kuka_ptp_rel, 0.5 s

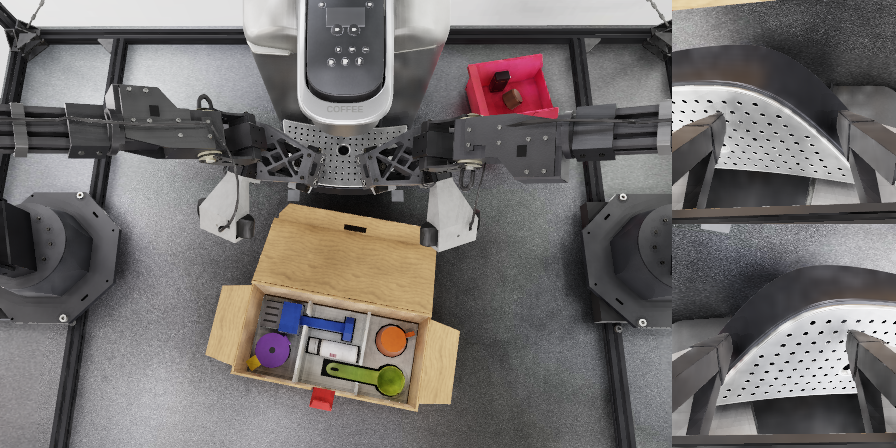R joints -13 4 29 -16 34 -110, 123 -56 102, 24 36 -90, -36 90 27, 64. L joints 16 2 33 10 31 120, 129 74 103, 21 -38 -90, 41 87 -27, 63. Camera -165 1 815, 27 2 -96, 1 -100 -2

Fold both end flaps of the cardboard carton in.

R: PTP_REL {A1 3.03, A2 -1.05, A3 0.16, A4 -2.12, A5 1.63, A6 4.24}
R: GRIP(61.9)
L: PTP_REL {A1 -2.86, A2 -1.28, A3 0.20, A4 1.42, A5 1.52, A6 -3.95}
L: GRIP(61.7)
